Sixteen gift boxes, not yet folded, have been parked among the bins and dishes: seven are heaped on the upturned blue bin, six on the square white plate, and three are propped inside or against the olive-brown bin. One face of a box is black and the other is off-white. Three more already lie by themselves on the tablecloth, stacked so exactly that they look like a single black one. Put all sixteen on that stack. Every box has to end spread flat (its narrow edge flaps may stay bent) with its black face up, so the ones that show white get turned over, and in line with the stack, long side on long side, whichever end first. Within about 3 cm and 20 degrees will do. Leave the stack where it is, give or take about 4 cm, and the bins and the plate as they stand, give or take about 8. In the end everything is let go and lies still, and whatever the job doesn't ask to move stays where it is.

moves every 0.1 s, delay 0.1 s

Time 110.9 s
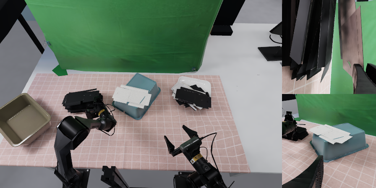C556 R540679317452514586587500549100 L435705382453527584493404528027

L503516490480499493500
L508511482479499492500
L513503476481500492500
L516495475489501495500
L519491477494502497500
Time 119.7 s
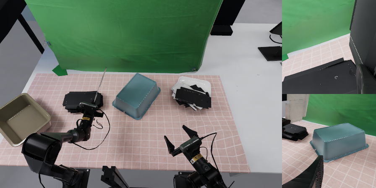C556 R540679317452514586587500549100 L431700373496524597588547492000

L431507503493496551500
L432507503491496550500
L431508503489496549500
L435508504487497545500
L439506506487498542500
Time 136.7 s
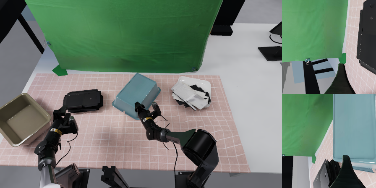C556 R504698365467535588538590478041 L409684348499527596502596473048

R570499495506506501507
R569499495505507502509
R569499494504507503507
R569500494503509504508
R568502493503510505505
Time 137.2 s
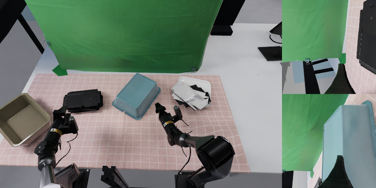C556 R531699363475531592535591479054 L409684348499527596502596473048

R567504492502512506500
R567505492501512506500
R566507492500513508500
R565509491499514509500
R564511491499515511500
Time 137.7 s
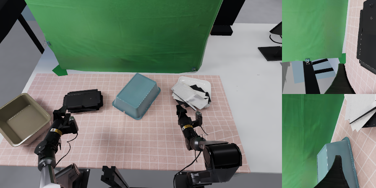C556 R563701361493529595521594473057 L409684348499527596502596473048

R564514491498515512500
R559514491498514512500
R554513491499512513500
R539509493500509510500
R527505496501506508500
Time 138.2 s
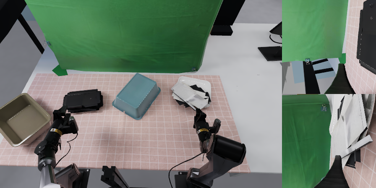C556 R589707357509533594501594467057 L409684348499527596502596473048

R513501499502503505500
R506499500502501503500
R502498500
R501498500
hold
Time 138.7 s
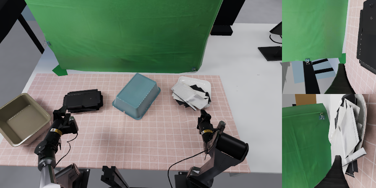C556 R592708357510533594497594467057 L409684348499527596502596473048

hold
hold
hold
hold
hold
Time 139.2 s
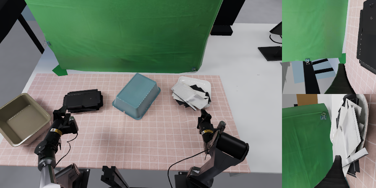C556 R592707357510531594496595469057 L409684348499527596502596473048

hold
R503502508502500500500
R506504516503500501500
R508503525504500500500
R508502530504500499500
R505500528503501499500
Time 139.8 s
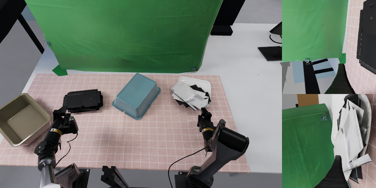C556 R594709363509529595494596472057 L409684348499527596502596473048

R503499524
R502499521
R502501519
R502502517
R502503515
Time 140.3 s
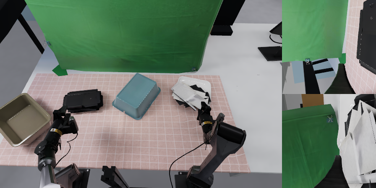C556 R595708372509526596496597475057 L409684348499527596502596473048

R501503509
R500503505
R500503502498501501486
R500503502499501501486
R500504502499501502473
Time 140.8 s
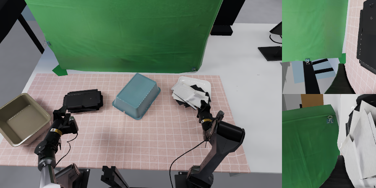C556 R596709375510526596495596474045 L409684348499527596502596473048

R500504502499501503479
R500502501500502505473
R500501501500502506482
R499498499500501504486
R499495497500501503494
